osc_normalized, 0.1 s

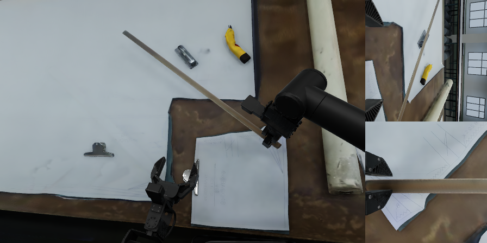R 477 -93 84, 5 4 -100, 78 -63 1, 24. L 377 216 167, 96 -16 -25, -15 -99 4, 108. Camera 151 3 990, 39 24 -89, 10 -97 -22

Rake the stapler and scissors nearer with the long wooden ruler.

[0.027, -0.045, -0.010, -0.017, 0.003, -0.141, 1.00, 0.000, 0.000, 0.000, 0.000, 0.000, 0.000, -1.00]
